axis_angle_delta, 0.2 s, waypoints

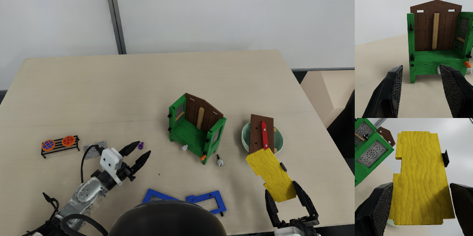R 212 -242 177, 94 25 24, 0 -69 73, 59. L 352 78 125, 72 -69 9, -69 -73 -1, 40. Camera 19 2 671, 63 -3 -78, -2 -100 2

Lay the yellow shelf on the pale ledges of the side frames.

right position: -0.1 5.5 2.6; rotation: -0.74 -0.47 0.47 17.0; gripper: 1.9
left position: 0.0 0.0 0.0; gripper: 3.8
